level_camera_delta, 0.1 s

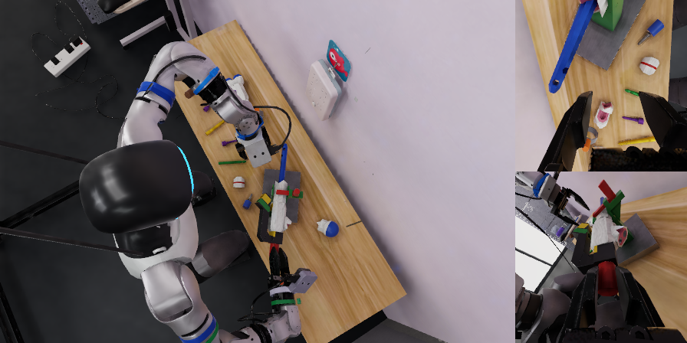R 51 956 60, -11 22 97, 72 69 -8, 19. L -1 941 315, 19 96 -20, -92 11 -37, 53. Camera 1067, 0 96 27, 100 0 0

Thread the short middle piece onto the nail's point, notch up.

R500500500500500500481 L492546559521529514499
